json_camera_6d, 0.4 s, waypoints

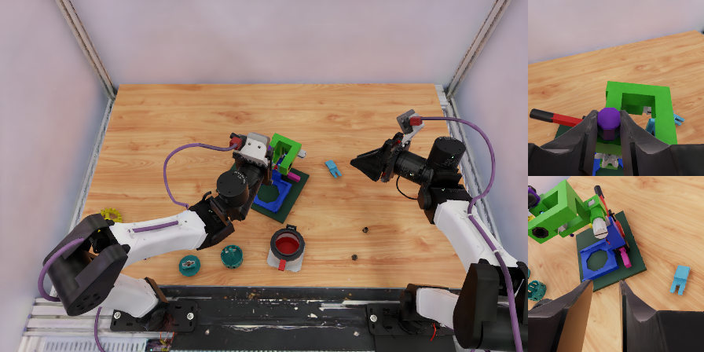R 226 -41 883, -77 -43 47, 63 -37 68, 27. L 6 -64 873, 36 -81 45, 93 31 -20, 21. Camera 954, -2 -52 -86
{"right": {"position": [0.226, -0.041, 0.883], "rotation": [0.120, -0.821, -0.558, 0.632, -0.370, 0.681], "gripper": 0.027}, "left": {"position": [0.006, -0.064, 0.873], "rotation": [-0.020, -0.494, -0.869, 0.932, 0.306, -0.195], "gripper": 0.021}}

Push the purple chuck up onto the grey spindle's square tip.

{"right": {"position": [0.226, -0.041, 0.883], "rotation": [0.120, -0.820, -0.560, 0.632, -0.372, 0.679], "gripper": 0.028}, "left": {"position": [0.007, -0.065, 0.873], "rotation": [-0.014, -0.493, -0.870, 0.932, 0.308, -0.190], "gripper": 0.036}}
